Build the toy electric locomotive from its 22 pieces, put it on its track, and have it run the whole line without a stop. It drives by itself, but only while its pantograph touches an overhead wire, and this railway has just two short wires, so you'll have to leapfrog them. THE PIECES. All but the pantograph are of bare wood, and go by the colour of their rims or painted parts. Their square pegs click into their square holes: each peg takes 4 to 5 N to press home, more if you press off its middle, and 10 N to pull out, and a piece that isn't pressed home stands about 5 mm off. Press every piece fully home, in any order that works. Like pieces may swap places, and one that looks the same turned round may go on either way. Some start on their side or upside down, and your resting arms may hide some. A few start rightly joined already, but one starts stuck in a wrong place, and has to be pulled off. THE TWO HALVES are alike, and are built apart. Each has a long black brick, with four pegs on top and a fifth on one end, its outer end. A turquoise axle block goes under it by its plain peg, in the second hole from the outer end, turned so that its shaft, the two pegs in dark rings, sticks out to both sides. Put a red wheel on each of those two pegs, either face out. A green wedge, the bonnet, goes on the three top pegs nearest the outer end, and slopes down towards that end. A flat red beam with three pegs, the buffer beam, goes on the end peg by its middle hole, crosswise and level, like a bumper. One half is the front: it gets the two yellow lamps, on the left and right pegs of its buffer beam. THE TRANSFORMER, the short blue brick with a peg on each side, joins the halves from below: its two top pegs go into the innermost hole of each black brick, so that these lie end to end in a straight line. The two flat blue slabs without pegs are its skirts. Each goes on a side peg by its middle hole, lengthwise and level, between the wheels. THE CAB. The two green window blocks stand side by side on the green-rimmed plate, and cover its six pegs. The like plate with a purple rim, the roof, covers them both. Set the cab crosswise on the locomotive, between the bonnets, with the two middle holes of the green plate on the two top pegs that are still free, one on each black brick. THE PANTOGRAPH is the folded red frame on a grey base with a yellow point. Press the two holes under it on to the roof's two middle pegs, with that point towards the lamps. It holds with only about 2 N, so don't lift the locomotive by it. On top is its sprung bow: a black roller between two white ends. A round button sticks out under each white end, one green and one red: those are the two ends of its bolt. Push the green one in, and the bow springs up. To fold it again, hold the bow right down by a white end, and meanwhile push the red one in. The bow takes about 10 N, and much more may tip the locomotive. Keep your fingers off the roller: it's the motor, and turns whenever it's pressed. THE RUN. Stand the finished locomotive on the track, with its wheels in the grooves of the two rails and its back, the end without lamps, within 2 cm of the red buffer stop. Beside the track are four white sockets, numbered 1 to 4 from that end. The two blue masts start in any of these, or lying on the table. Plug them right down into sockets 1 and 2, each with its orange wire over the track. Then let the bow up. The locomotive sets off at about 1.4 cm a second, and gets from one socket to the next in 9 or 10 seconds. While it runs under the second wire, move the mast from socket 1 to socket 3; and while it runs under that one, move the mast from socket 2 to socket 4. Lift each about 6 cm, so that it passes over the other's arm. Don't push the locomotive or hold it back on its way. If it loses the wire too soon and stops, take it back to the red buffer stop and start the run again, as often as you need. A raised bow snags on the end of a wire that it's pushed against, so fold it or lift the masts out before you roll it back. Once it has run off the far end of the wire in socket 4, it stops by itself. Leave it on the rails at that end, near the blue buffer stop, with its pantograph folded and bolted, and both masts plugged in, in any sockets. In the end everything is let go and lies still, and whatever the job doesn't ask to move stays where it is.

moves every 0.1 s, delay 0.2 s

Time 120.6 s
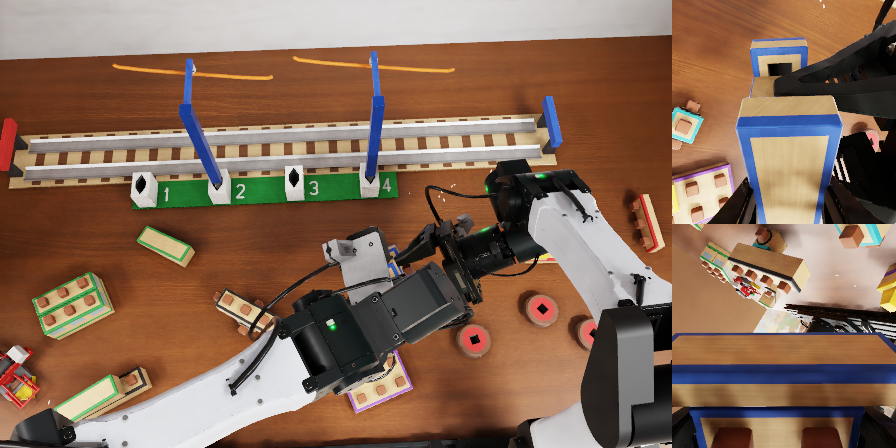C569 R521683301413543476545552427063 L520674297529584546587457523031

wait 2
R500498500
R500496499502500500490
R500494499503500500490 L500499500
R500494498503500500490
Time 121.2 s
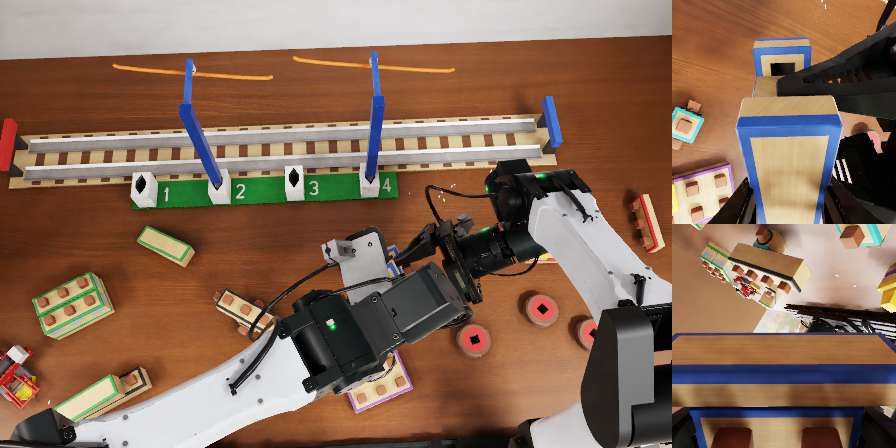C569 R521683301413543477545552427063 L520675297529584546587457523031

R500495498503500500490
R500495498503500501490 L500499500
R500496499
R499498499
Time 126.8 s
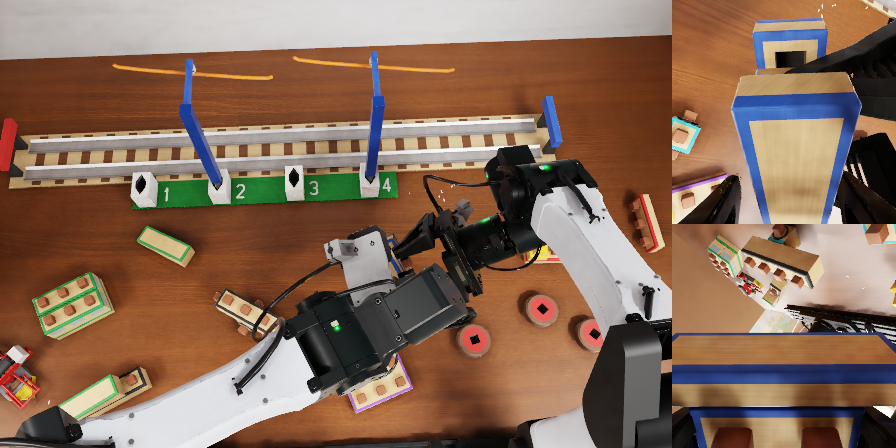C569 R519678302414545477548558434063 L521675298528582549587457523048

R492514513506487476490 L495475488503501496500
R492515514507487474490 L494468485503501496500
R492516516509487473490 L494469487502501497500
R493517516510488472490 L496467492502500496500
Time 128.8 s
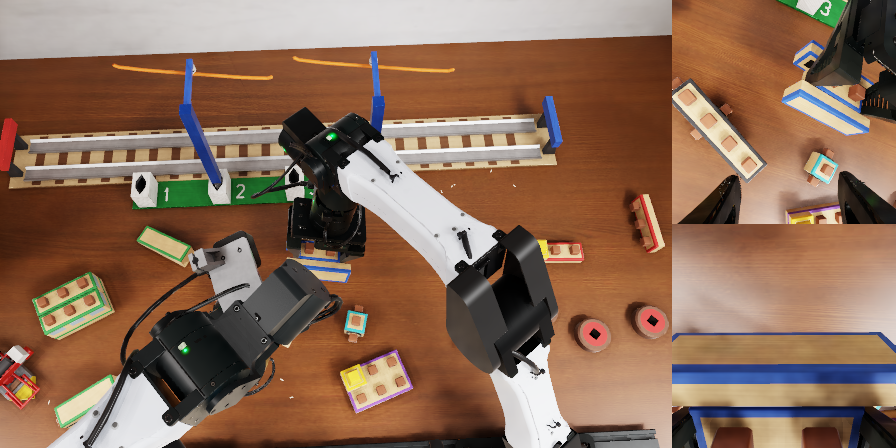C569 R494701317480595477598519494063 L479672296505585553589473535048

R495522516514499487490 L478511501494500503500
R497519516513500488490 L479512500493500501500
R498517519514501489490 L474514500491498500500
R495518520515501490490 L468518500489496501500
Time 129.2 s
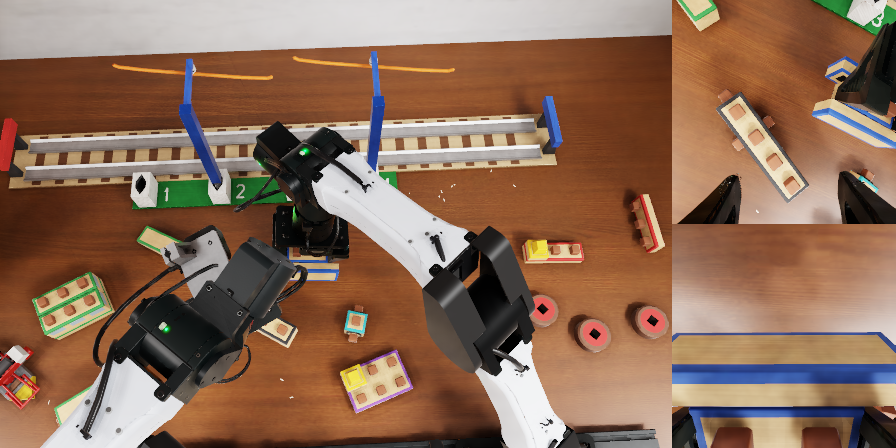C569 R489706319487598484599513501063 L469677299496589546587480544048

R497520516513501490490 L469519498488496499500
R499521515512501490490 L469521496487496498500
R501520515511502491490 L471520494488496497500
R504520515510503492490 L472518491488496495500
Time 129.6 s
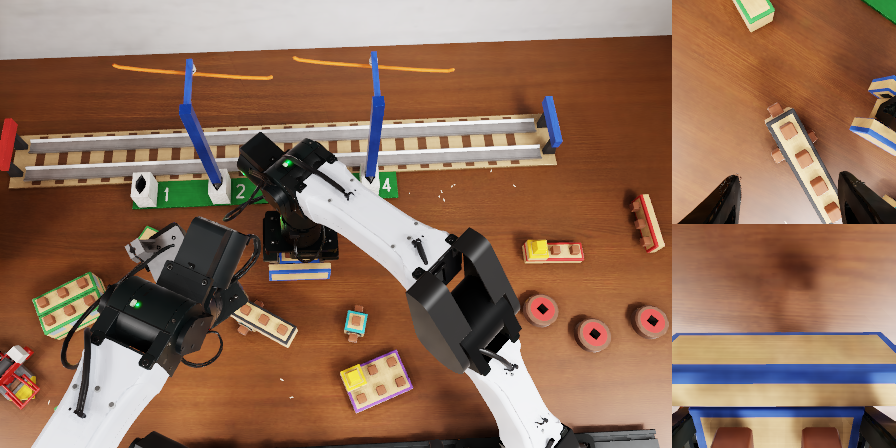C569 R486711320491599490599509505063 L456682299490593535581487557048

R506521513509504493490 L471517490489495493500
R509521510507504492490 L476515491491496493500
R512525506505504491490 L475509495495496494500
R512526505505504491490 L472504499498494495500
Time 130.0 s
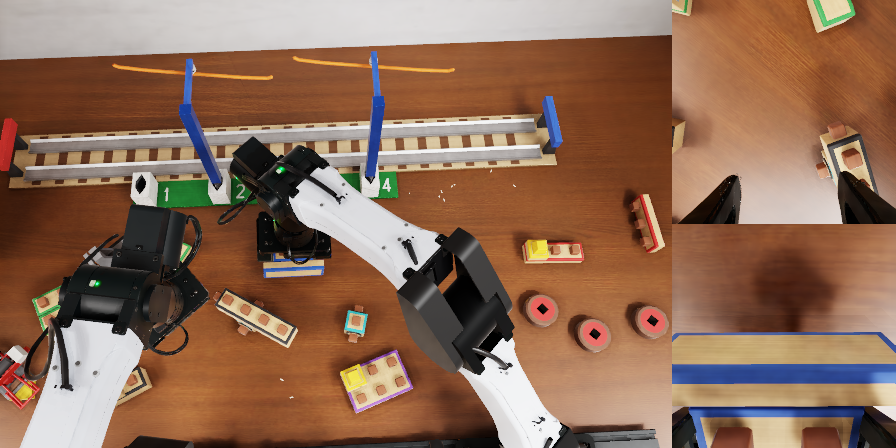C569 R483714323491599495599510506063 L443688297489597521572493569048

R513524505505504491490 L479501501500496496500
R513520505505503491490 L479493508504496498500
R512516506505503491490 L476484515508494501500
R512515506505503491490 L473479520510493503500
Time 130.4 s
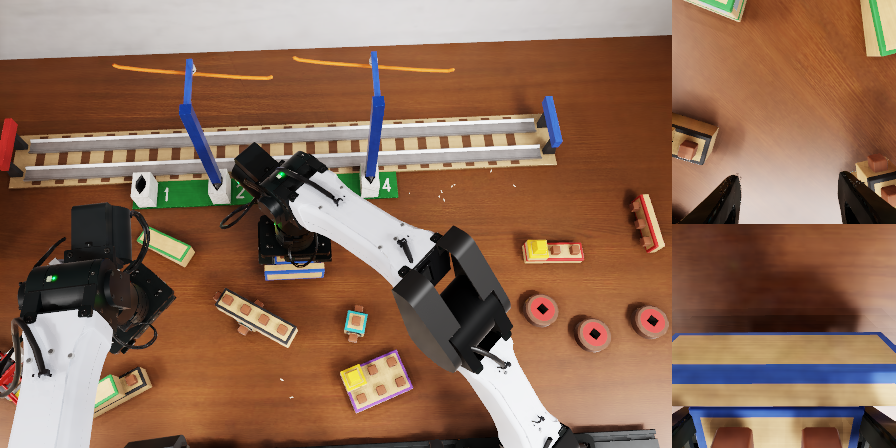C569 R484717323491599495599509506063 L433690296490598515564495577048

R512515506505503491490 L470472523512493505500
R512513506505503491490 L467470522513492507500
R511512506506503492490 L467470520512492508500
R511512506506503492490 L467470517511493509500
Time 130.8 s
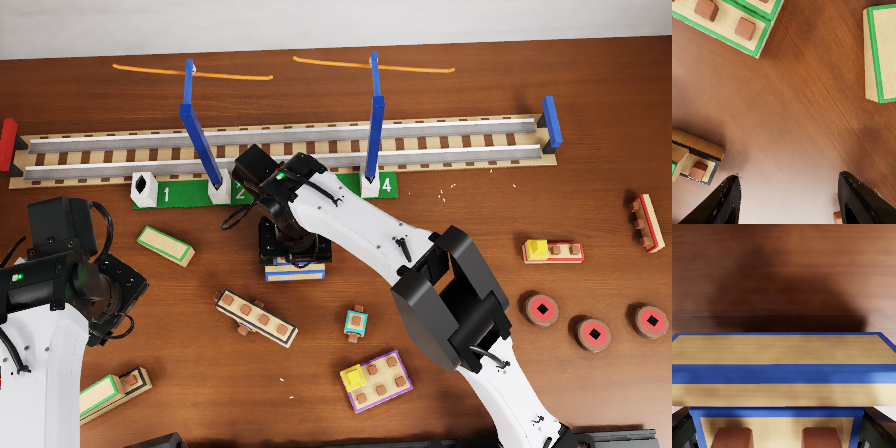C569 R484718323491599495599509506063 L424687299486597520554491583048

R511512506506503492490 L469472515510493508500
R512512506505503492490 L471473513509494508500
R511512506505503492490 L480478511507497506500
R511512506505503492490 L483480510507498506500
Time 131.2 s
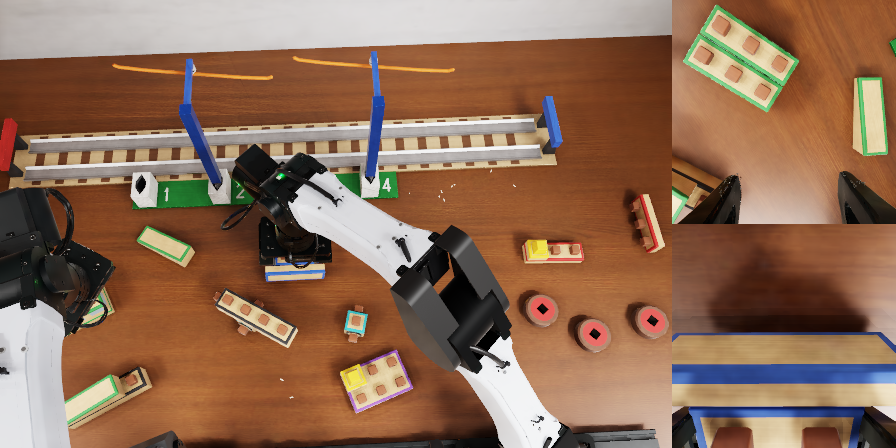C569 R484718323491599495599509506063 L414681302477594526546487588048

R511512506505503492490 L484480509507498505500
R511512506506503492490 L484480508507498505500
R511512506505503492490 L486480509506499505500
R511511505505503492490 L488482509506499505500
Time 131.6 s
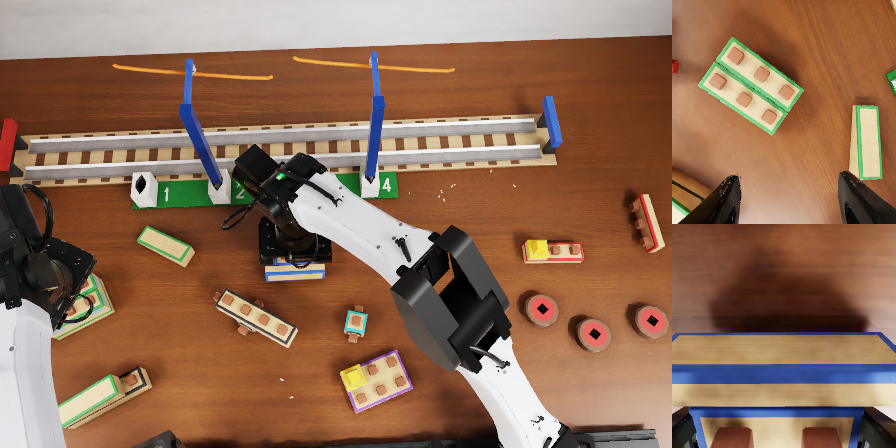C569 R484718323492600495599509506063 L409678303472592528541485590048

R510510505505503493490 L491484509505500504500
R509509505504503493490 L491484508505500504500
R509509505504502493490 L490483508505500504500
R509508505504502493490 L489482507506499505500
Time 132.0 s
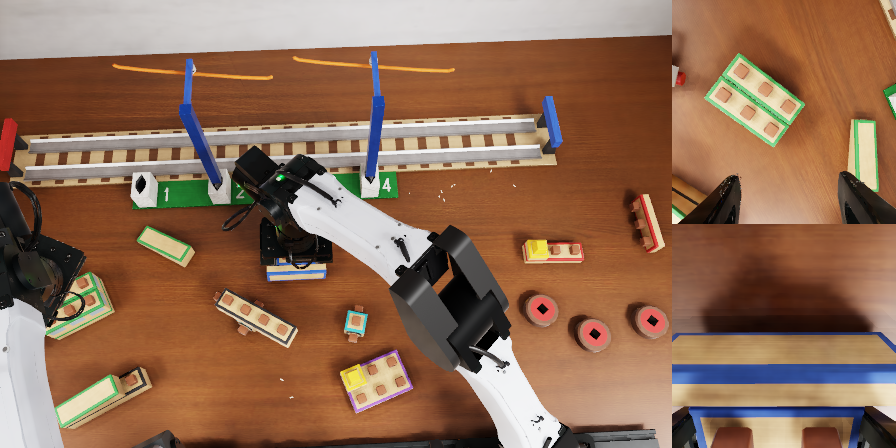C569 R484719323493600496600507505063 L406676303470591528539485591048

R508507505505502494490 L491483508506500504500
R507506506505502494490 L493484507505501504500
R508506505505502494490 L495485507505501504500
R508506506505502494490 L496485508505502503500
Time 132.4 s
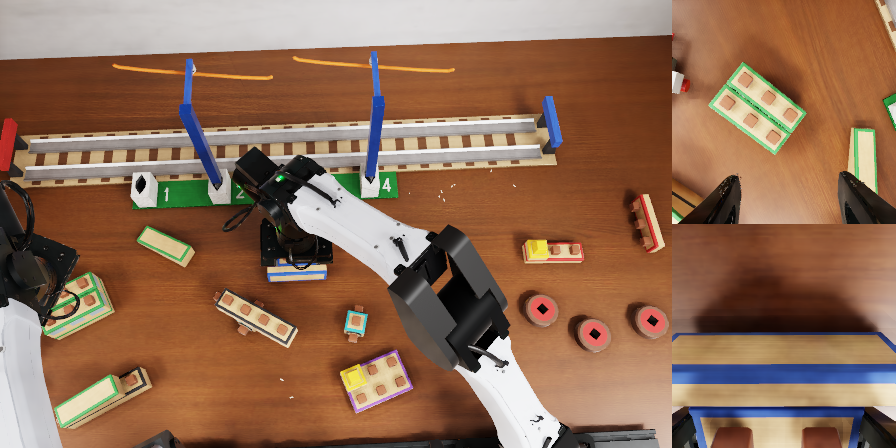C569 R485720323493600495600507505063 L404675303468590528537484592048

R509506505505502494490 L496486508505502503500
R508506505505502494490 L496486508505502503500
R509506505505502494490 L497486508505502503500
R508506505505502494490 L497486507504502503500
R508506505505502494490 L497486507504502503500
R508506505505502494490 L497486507504502503500
R509506505505502494490 L497487507504502503500
R508506506505502494490 L497487507504502503500
R508505505504502495490 L498489506504502502500
R507504505504502496490 L498490505503502502500
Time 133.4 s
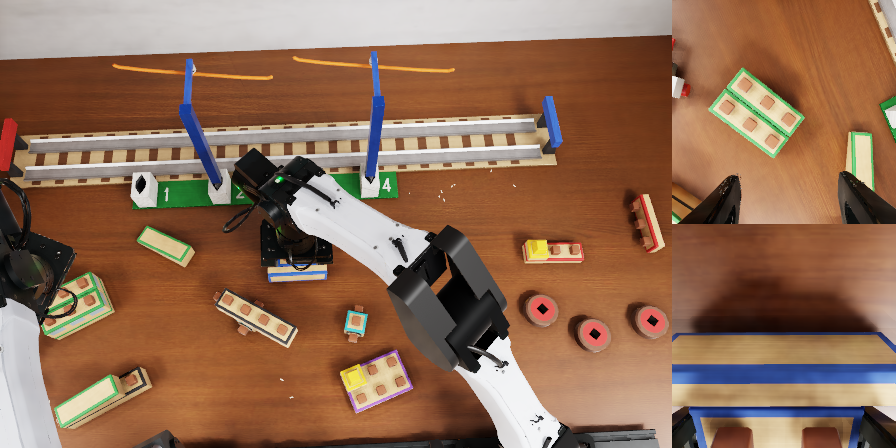C569 R485720323495600496600506505063 L404674304467590529537484591048

R506504505503502496490 L498490505503502502500
R506504505503502496490 L498491505503501502500
R506503505503502496490 L498492505503501502500
R506503505503502496490 L498492505503501502500
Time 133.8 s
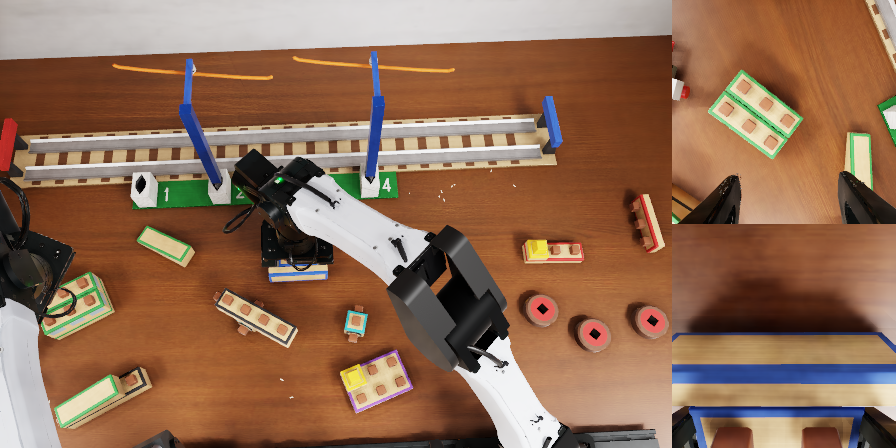C569 R485720323495600496600505505063 L404674304467590530538484591048

R506504505503502496490 L499492505503501502500
R506503505504502496490 L499492505503501502500
R506503505503502496490 L499492505503501502500
R506504505503502496490 L499492505503501502500
R506503505503502496490 L499492505503501501500
R506503505503502496490 L499492504503501501500
R506503505503502496490 L500494503
R506503505504502496490 L500496503
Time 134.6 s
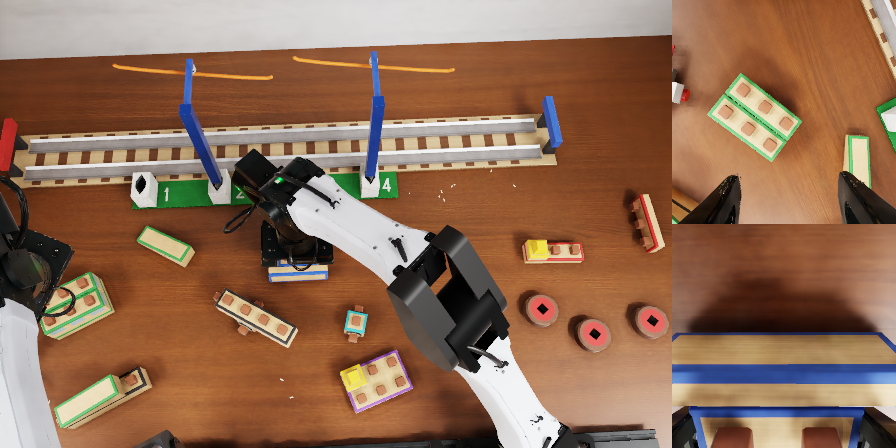C569 R485720323495600496600505505063 L403673304466589531538483591048

R506503505504502496490 L500496503
R506503504503501496490 L501496502
R505503503502501497490 L501496502
R504503503502501497490 L500496502
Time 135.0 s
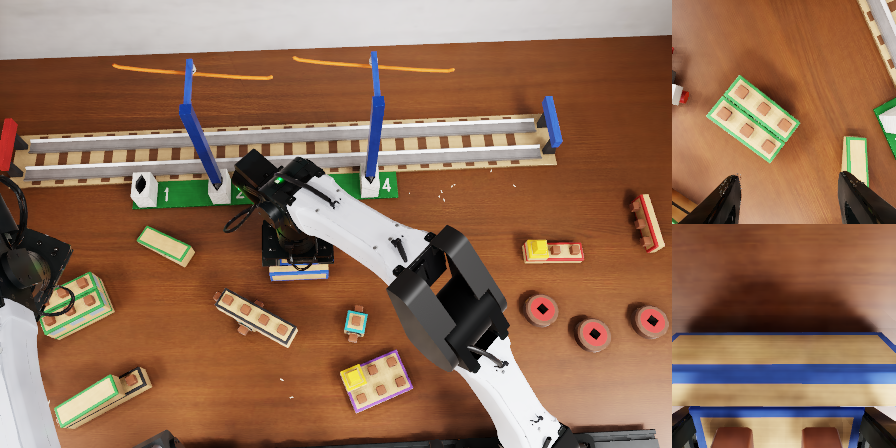C569 R486720323496600498600504504063 L403672305466589531538483591048

R504503503502501497490 L501496502
R504503503502501497490 L501496502
R504503503502501497490 L501496502
R504503503502501497490 L501496502
R503503502502501498490 L501496502
R502502501 L501496502
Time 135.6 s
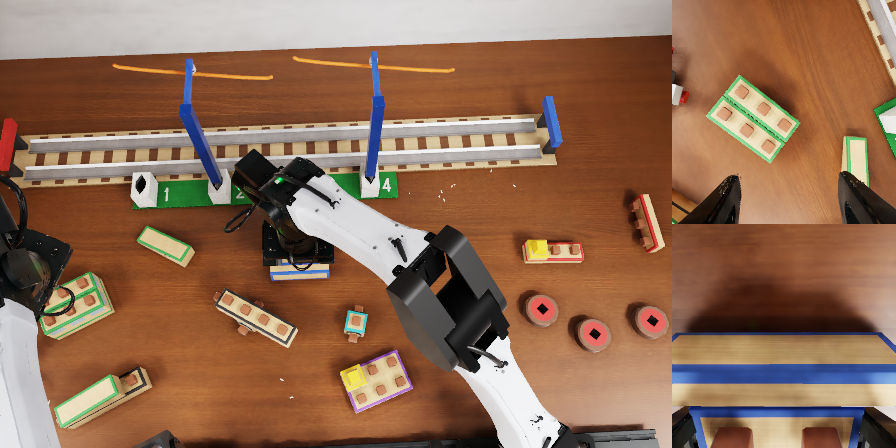C569 R486720324497600498600503504063 L403672305466589531538483591048

R502502500 L501497502
L501498501
L501498501
L501498501
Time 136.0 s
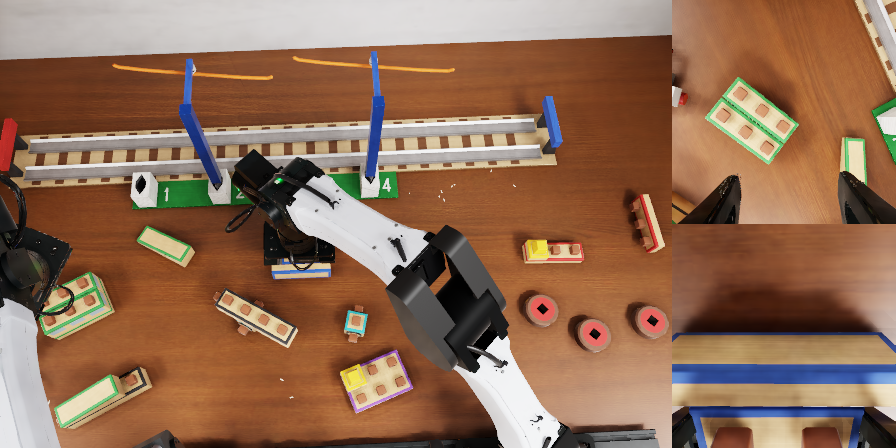C569 R487721324498600499600502503063 L403672305466588531538482591048

L501498501
hold
hold
hold
hold
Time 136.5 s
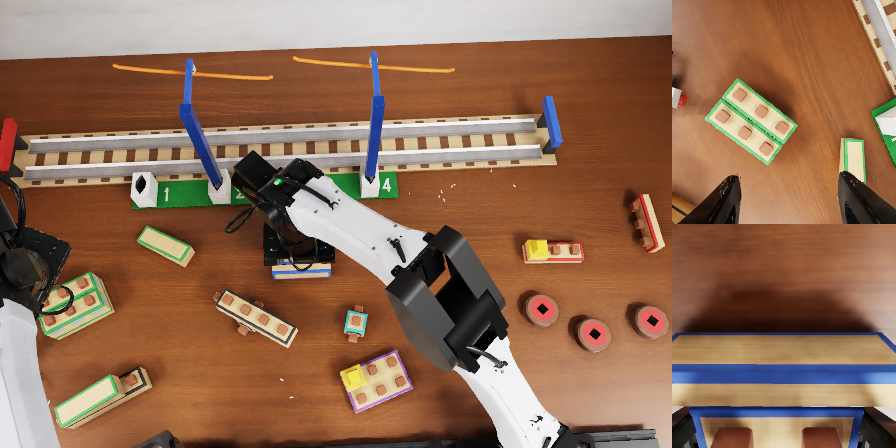C569 R487721324499600500600501503063 L403672305465588532538482591048

hold
R501501499499499500514
R501501499499499500507
R501501500499499500505
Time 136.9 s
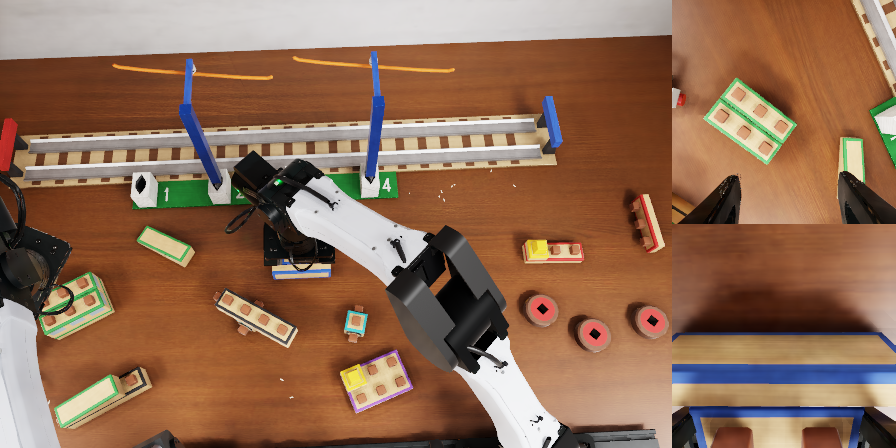C569 R487721324499600500600501503063 L403672305466588532538482591048

hold
hold
hold
hold
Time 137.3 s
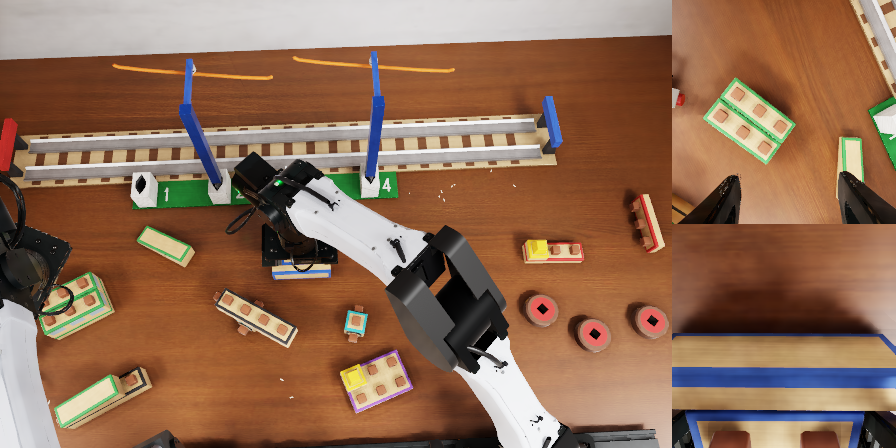C569 R487721324499600500600501503070 L403671305466588532538482590048

R500496500
R500493500500500501500
R498487501
R499480501502500503500
R498470502503500504500
R497460503505500506500
R497450504503500504500
R495443505502499503500
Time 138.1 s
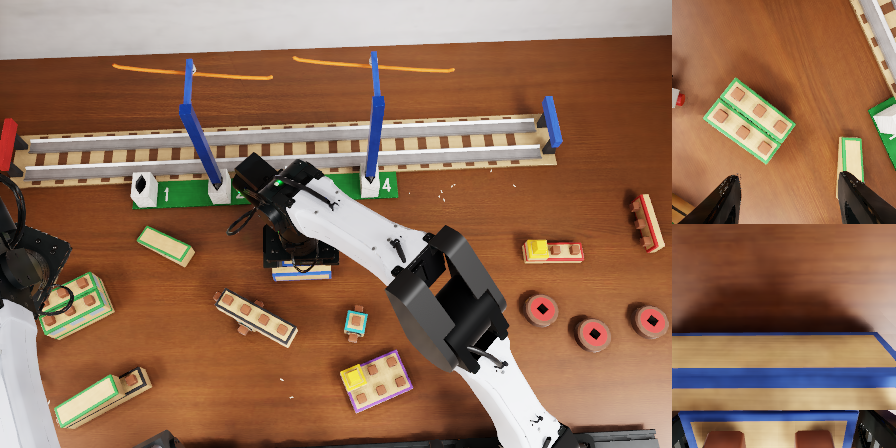C569 R488721323500600499600500503070 L403671305466588532538482590048

R490444504503495504471
R489453500504490504471
R492460489503484501486
R491459483503479501500
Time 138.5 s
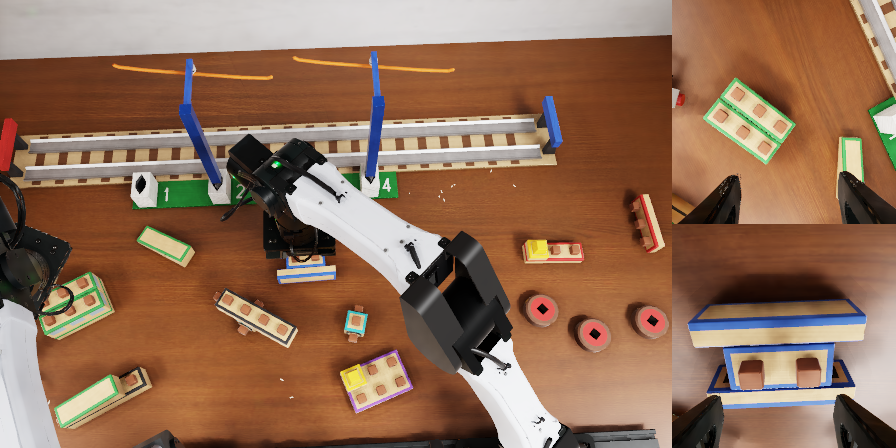C569 R488708323502600497600498505048 L403671305466588532538482590048

R491458481504475502500
R493457482505474502500
R496458482505473503500
R496458483506473504500
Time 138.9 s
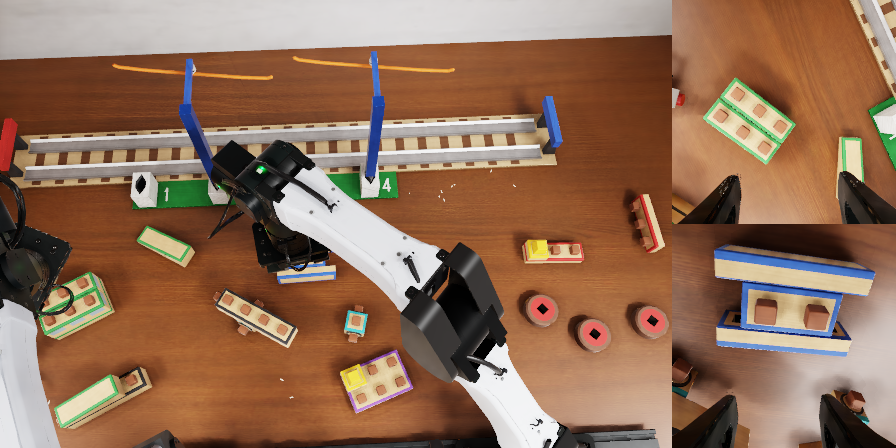C569 R488702315507600494597495524041 L403671305466588532538482590048

R498463482505472503500
R502469479504472501500
R504477478503472500500
R507481477502472499500
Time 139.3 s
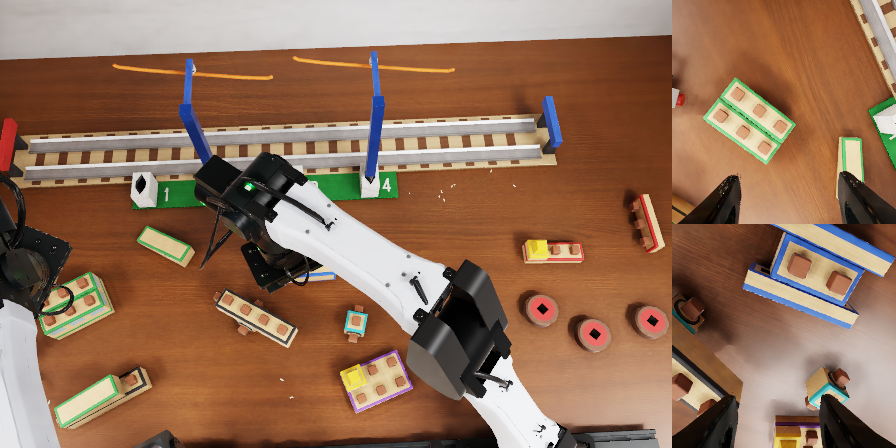C569 R486695309508600497587495549041 L403671305466588532538482590048

R508483477501472499500
R507483478501472500500
R508483478501472500500
R508484478501472500500
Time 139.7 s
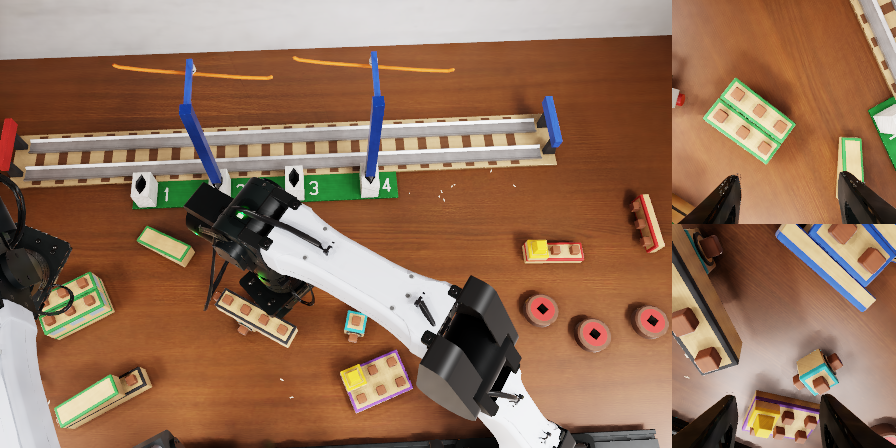C569 R488693302512599498570493571041 L403671305466588532538482590048

R509485479502473500500
R508486480501473500500
R509486480501473500500
R509486481501472500500
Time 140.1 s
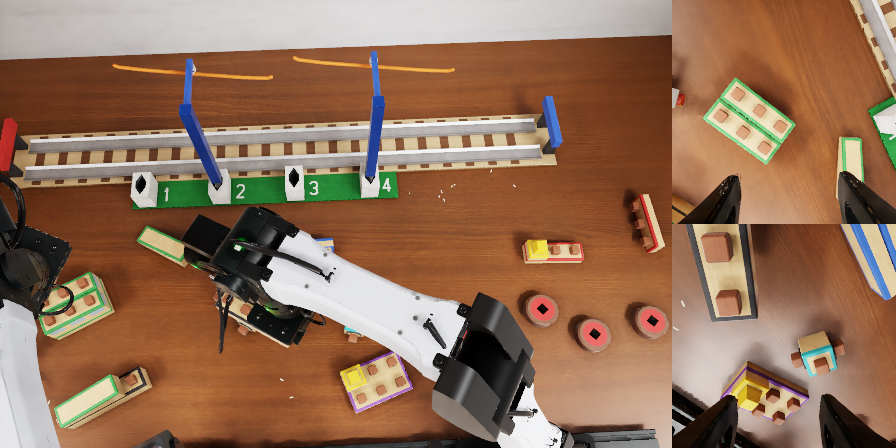C569 R491693294517599499549493587041 L403671305466588532538482590048

R510487481501472500500
R510488482500472500500
R511492482500472500500
R511495483499473500500
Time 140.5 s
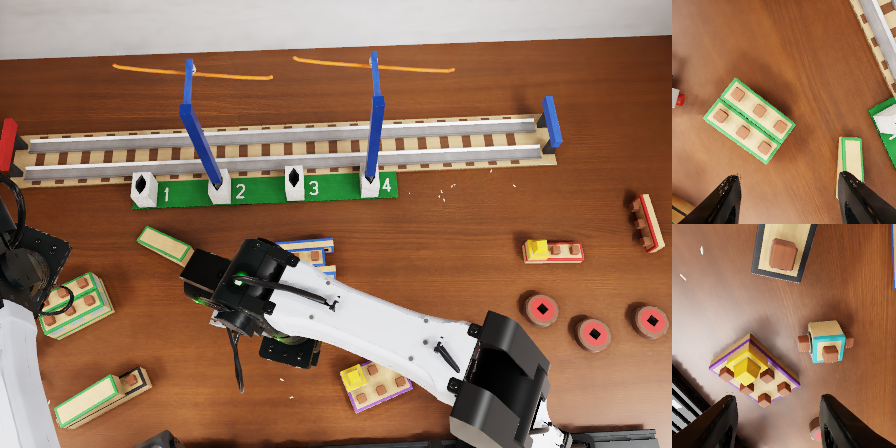C569 R493692287521598501523494597041 L403671305466588532538482590048

R512501483499473499500
R512505484499473499500
R512507484499474499500
R512507486499475499500
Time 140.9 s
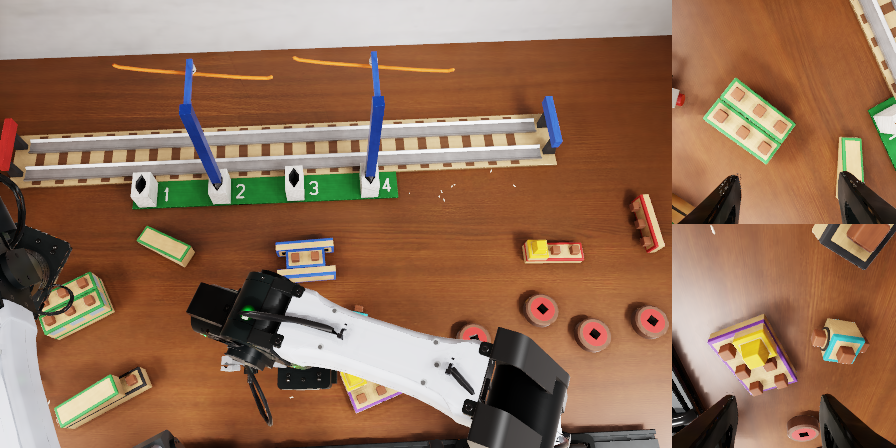C569 R497695281523597504497497600041 L403671305466588532538482590048

R510504489499479500500
R509503491499481500500
R507503494500486502500
R505503497501490502500
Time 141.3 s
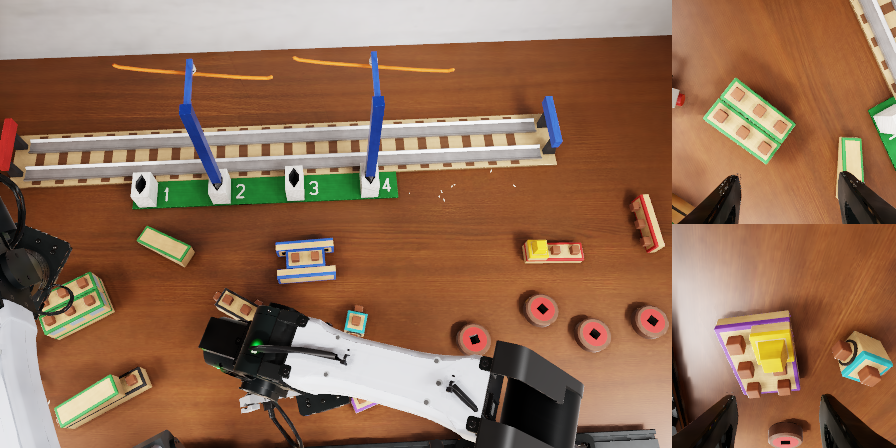C569 R500701277526596506475501597041 L403671305466588532538482590048

R504501499501493502500
R503499499501495503500
R502496499501496503500
R501496499501497503500
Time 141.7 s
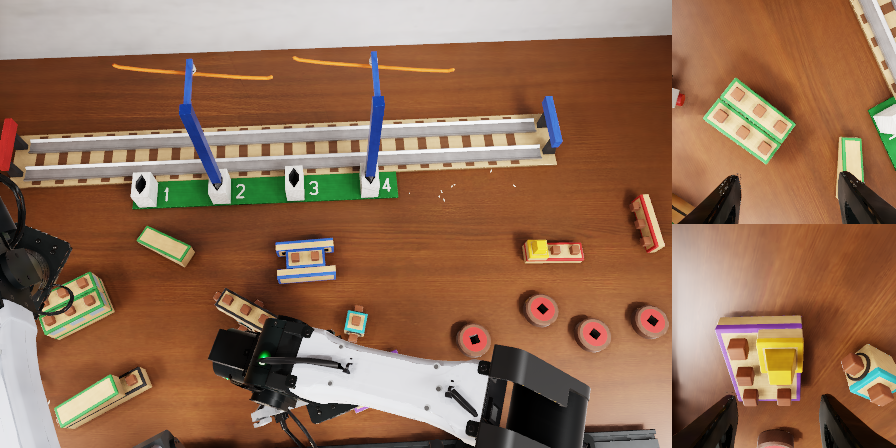C569 R502705276527596508466502594041 L403671305466588533538482590048

R500497500501498504500
R501499501501498503500
R501497501501498503500
R500495501501499503500
